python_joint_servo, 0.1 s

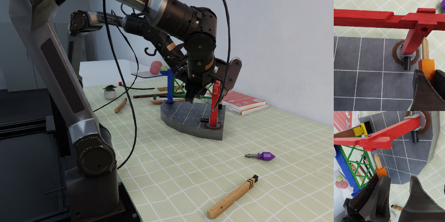R joints -8 74 -47 57 54 14, 302 -188 182, 43 59 -69, -64 -34 -69, 29. L joints -50 109 -94 6 40 -11, 351 -85 173, 47 -43 -77, -68 -74 0, 13. Camera -46 -676 337, 42 84 -34, 89 -45 0
right.servo_j([-0.146, 1.292, -0.812, 0.990, 0.944, 0.236])
right.gripper.move(0.029)
left.servo_j([-0.864, 1.903, -1.637, 0.102, 0.701, -0.198])
left.gripper.move(0.013)

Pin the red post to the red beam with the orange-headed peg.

right.gripper.move(0.030)
left.servo_j([-0.863, 1.919, -1.658, 0.107, 0.694, -0.199])
left.gripper.move(0.000)
